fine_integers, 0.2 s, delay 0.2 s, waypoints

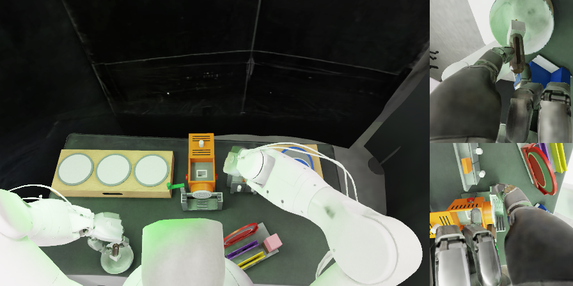R 433 -140 296, 14 -35 -93, -71 -69 15, 38, tips -50 -71 199, -47 -118 199, -26 -78 97, -6 -80 91, 13 -87 80. L 221 274 136, -24 5 -97, 51 -84 -17, 18, tips -43 82 193, -43 110 193, -25 78 97, -4 81 92, 15 85 82. Camera 48 -43 1220, 48 0 -88, 4 -100 2
43303,-13980,29579,26348,-10696,3881,3776,-5001,-7133,19918,-4747,-11828,19886,-2564,-7754,9662,-556,-8038,9051,1290,-8650,8043,22079,27366,13618,-28863,-8355,3229,1833,-4294,8246,19293,-4317,10978,19335,-2473,7839,9728,-381,8062,9249,1478,8550,8177

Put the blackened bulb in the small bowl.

43325,-13984,29536,26352,-10686,3889,3974,-4986,-7170,19910,-4718,-11750,19869,-2565,-7755,9661,-556,-8038,9051,1290,-8650,8043,22018,27392,11651,-28853,-8345,3280,0,-4291,8241,19296,-4311,10962,19329,-2474,7840,9726,-381,8062,9250,1478,8550,8177
